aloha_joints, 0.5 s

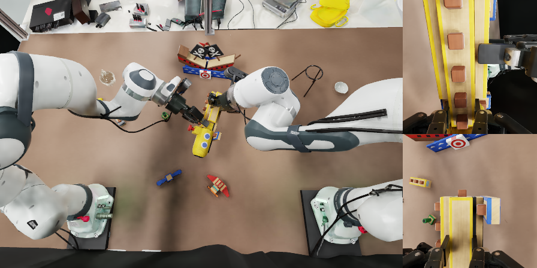R joints 25 5 29 -135 -2 165 70, 363 -27 226, 24 37 -90, -23 -88 -42, 31. L joints -37 17 -2 -127 -81 116 51, 301 23 197, -45 -79 -42, -22 -36 91, 32. Camera 10 0 946, 31 4 -95, 1 -100 -4
[-0.651, 0.299, -0.029, -2.224, -1.415, 2.027, 0.888, 0.37, 0.435, 0.082, 0.504, -2.352, -0.043, 2.881, 1.219, 0.36]

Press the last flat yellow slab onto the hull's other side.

[-0.651, 0.293, -0.031, -2.230, -1.416, 2.033, 0.895, 0.00, 0.435, 0.082, 0.501, -2.350, -0.050, 2.884, 1.222, 0.06]
